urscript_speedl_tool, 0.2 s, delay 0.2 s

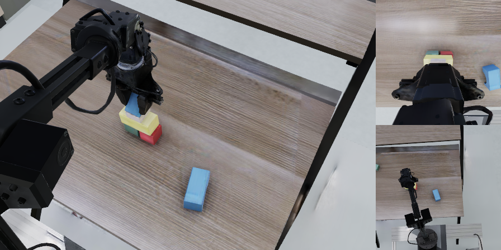R -83 495 359, 0 100 0, 87 0 -50, 29. Camera 592, 0 85 53, 100 0 0

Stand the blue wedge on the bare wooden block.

speedl(in_tool([0.000, 0.000, 0.000, 0.03, 0.00, 0.00]), a=5)
rq_move(56)
